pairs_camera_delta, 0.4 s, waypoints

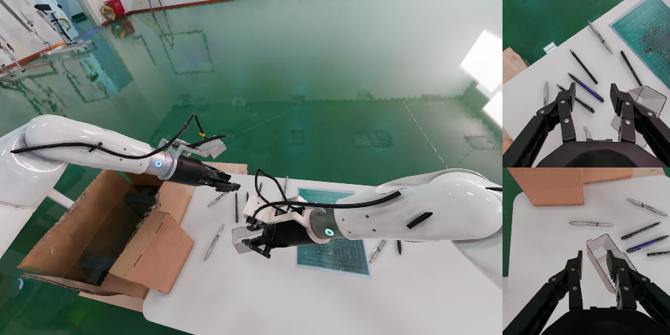R -7 188 532, -56 35 75, 33 -73 59, 34. L -62 49 629, 57 23 79, 63 51 -59, 49. Camera 707, -12 -65 -75

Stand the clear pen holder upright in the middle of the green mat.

R: position x=-8 y=+8 z=+10 rotation rx=-0.2 ry=+1.3 rz=-1.1 grip=-1 | L: position x=-3 y=+0 z=+15 rotation rx=-0.9 ry=-3.6 rz=+0.0 grip=+1
